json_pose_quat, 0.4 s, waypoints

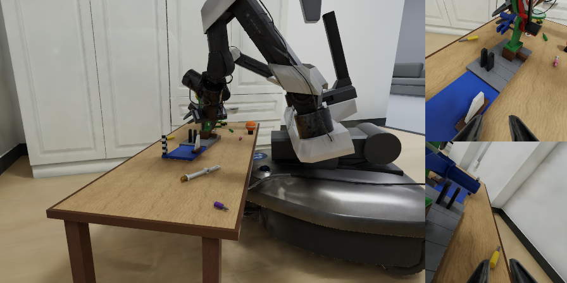R 452 -131 384, 46 82 -35, 76 -16 63, 23. L 294 140 407, 24 -58 -78, -84 -52 13, 29. Camera 76 1048 600, 21 -95 -25, -98 -21 0
{"right": {"position": [0.452, -0.131, 0.384], "rotation": [0.092, -0.511, -0.642, -0.564], "gripper": 0.023}, "left": {"position": [0.294, 0.140, 0.407], "rotation": [0.213, 0.833, -0.441, 0.258], "gripper": 0.029}}

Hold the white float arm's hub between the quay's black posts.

{"right": {"position": [0.468, -0.127, 0.367], "rotation": [0.131, -0.678, -0.547, -0.474], "gripper": 0.026}, "left": {"position": [0.304, 0.235, 0.394], "rotation": [0.177, 0.741, -0.619, 0.190], "gripper": 0.024}}
